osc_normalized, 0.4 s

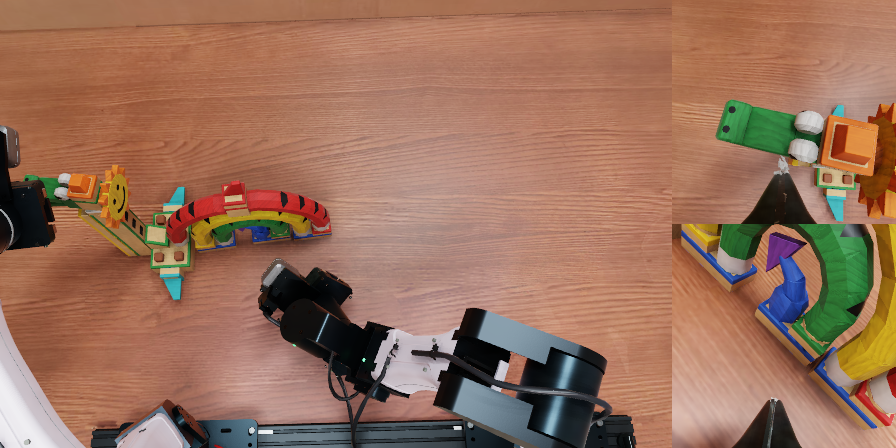R 246 96 55, 74 43 -51, 65 -65 39, 0. L 284 385 292, 63 5 -78, 9 -100 1, 0. Camera 19 24 908, 34 1 -94, -2 -100 -1

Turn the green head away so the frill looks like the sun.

[0.029, 0.074, 0.023, 0.031, -0.002, 0.007, 1.00, -0.075, 0.106, -0.168, -0.359, 0.114, 0.155, 1.00]
